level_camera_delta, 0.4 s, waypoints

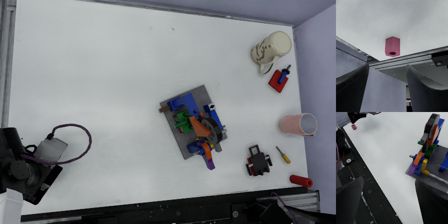R 358 381 -196, -85 22 49, 52 15 84, 76. L -244 636 -142, -12 98 -17, 87 2 -50, 55. Camera 700, 23 97 12, 97 -23 0

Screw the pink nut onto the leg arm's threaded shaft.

R500500500500500500501 L503499493496500499501
